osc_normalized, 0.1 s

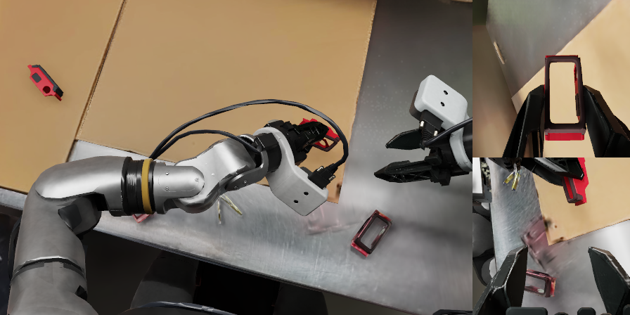R 284 -159 111, -14 66 -73, 88 -26 -40, 50. L 309 -66 66, 52 -61 -60, -46 40 -79, 27. Camera 103 4 721, 23 5 -97, 21 -98 0

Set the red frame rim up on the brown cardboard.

[-0.023, -0.004, -0.022, -0.027, -0.038, 0.097, -0.22, -0.005, 0.017, -0.014, -0.040, 0.101, 0.042, 0.64]
